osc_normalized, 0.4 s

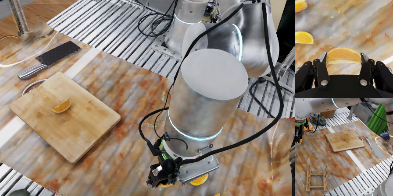R 665 226 87, -1 0 -100, 80 -60 0, 66. Camera 941 235 771, -58 -22 -79, -47 88 10

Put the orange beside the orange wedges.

[0.029, 0.261, -0.278, -0.008, -0.004, -0.015, -0.40]
